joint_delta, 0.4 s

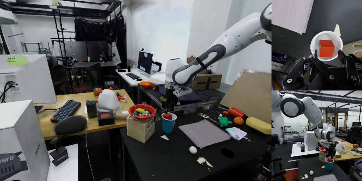R joints -30 59 28 -84 -36 135 15, 695 -85 160, 0 0 -100, 7 100 0, 59. Camera 239 595 597, 72 -60 -35, -64 -77 0

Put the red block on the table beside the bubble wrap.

R513533485525501515518501
